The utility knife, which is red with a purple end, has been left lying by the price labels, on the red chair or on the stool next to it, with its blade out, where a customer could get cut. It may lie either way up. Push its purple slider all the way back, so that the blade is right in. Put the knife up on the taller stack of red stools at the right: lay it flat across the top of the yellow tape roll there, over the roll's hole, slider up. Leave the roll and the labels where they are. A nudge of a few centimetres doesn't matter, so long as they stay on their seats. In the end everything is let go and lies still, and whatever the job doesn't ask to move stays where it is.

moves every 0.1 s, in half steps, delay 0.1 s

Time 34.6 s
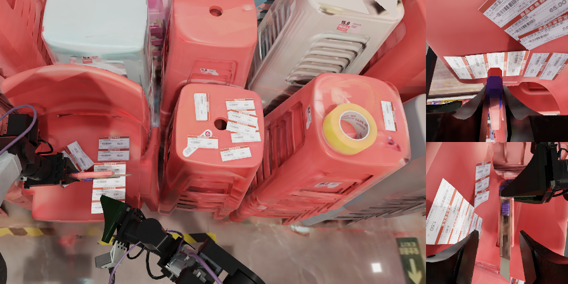C567 R466720287411528537473404509053 L443728303523597502494499600016

R507496509504506501500 L506504454476498495490
R505498507 L505498462482498498490
R503500504 L504498472488500498490
R502502502 L502498482492500499490
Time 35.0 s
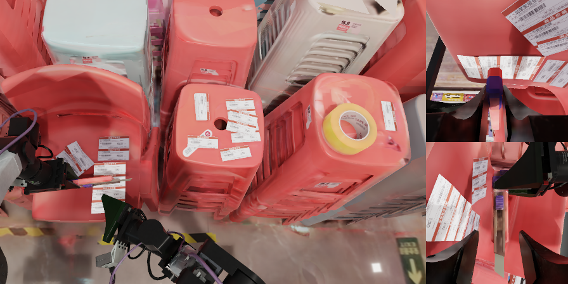C567 R467719288412527540474404507053 L444728299525597495493507599016

L502498488
L501500494
hold
hold
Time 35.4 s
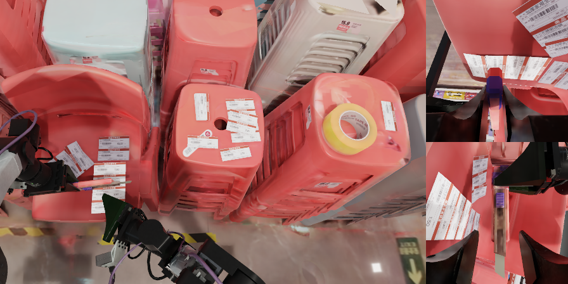C567 R467719288412527540474404507053 L444728297525597492493510599016

hold
R498502518
R496502534
R492500543500500502500
R483496540
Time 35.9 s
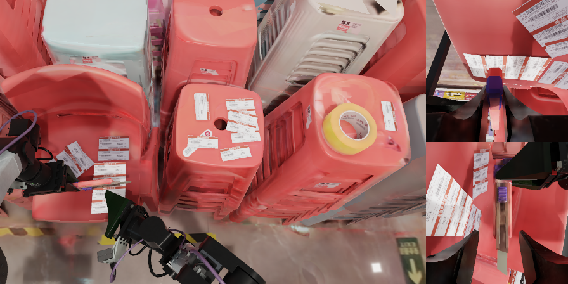C567 R469720293414526544474404508053 L444728297525597492493510599016

R481498526500494502500
R480500512498492502500
R483502508498492500500
R483502510498492500500
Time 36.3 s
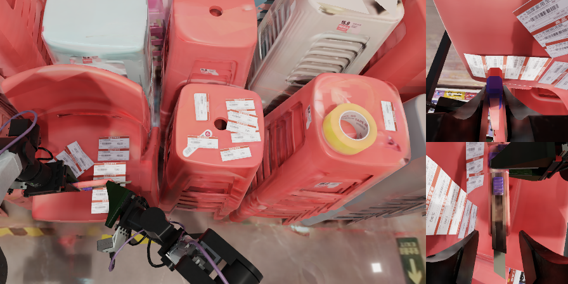C567 R469719297414525545476403508053 L444728297525597492493510599016

R482502514498492500500
R482504516496492499500
R484506514496492498500
R483508508496492498495
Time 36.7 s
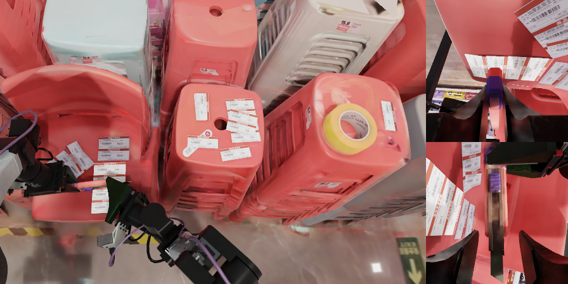C567 R468719300414524545477403507053 L444729297525596492493510599016

R484508502496492498495
R484510496496492498500
R484508496496492498500
R484506496496492498460
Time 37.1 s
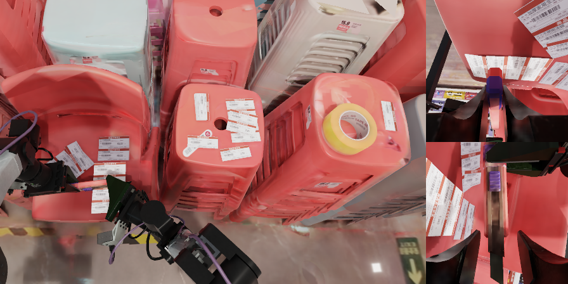C567 R468719301414524544477403507049 L444729297525596492493510599016

R488506496496492498460
R492504497498494498468
R492502497498496500472
R495500495498496500472
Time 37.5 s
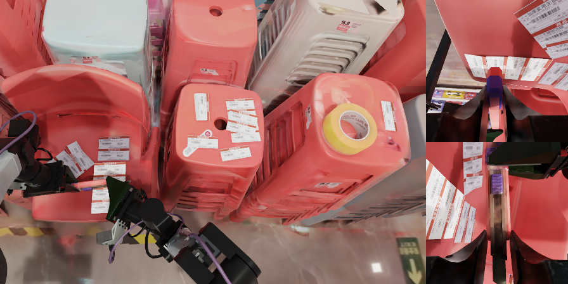C567 R467720301413525542476403508029 L444729297525596492492510599016

R495500495500498500472
R497502496
R497502496
R498500498
R500500498 L500498502500500500527
L500498502500500500527
